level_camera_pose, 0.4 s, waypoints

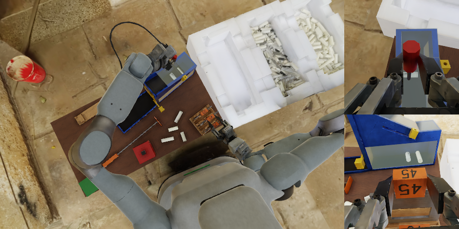R 198 1111 83, -56 41 72, 79 0 62, 40. L 14 1045 363, 45 81 38, 65 -1 -76, 18. Camera 1493, 0 100 9, 100 0 0
R549778271444541572579500562040 L503761341545581538565499424018

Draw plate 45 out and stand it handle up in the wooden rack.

R550781271444541572579500562000 L503761341545581538565499424000
